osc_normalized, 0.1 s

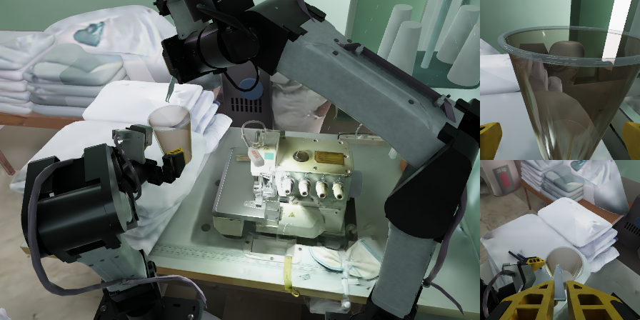R 269 159 437, 64 63 -45, 70 -71 0, 8. L 324 260 183, 95 -30 -9, -30 -95 4, 93. Camera -252 -19 699, 72 12 -68, 11 -99 -5

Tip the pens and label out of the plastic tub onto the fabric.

[0.015, 0.014, -0.014, 0.000, 0.000, 0.000, 1.00, -0.047, 0.034, 0.052, -0.058, 0.046, 0.034, -1.00]
